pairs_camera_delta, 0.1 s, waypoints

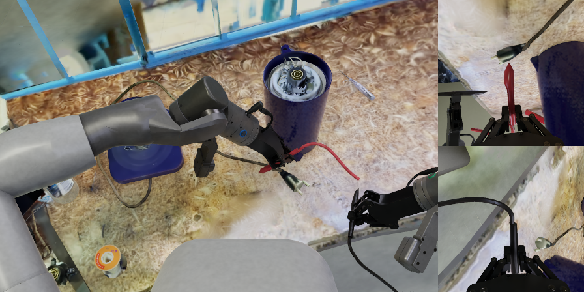R 262 138 821, -59 37 72, -74 -60 -30, 11. L 134 18 831, 64 32 70, -22 -80 56, 10. Camera 845, -9 -55 -83

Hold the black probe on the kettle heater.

R: position x=-22 y=+10 z=-9 rotation rx=+0.2 ry=-5.3 rz=+4.7 grip=-11 | L: position x=+13 y=-5 z=-7 rotation rx=+0.2 ry=+0.6 rz=-1.8 grip=-10
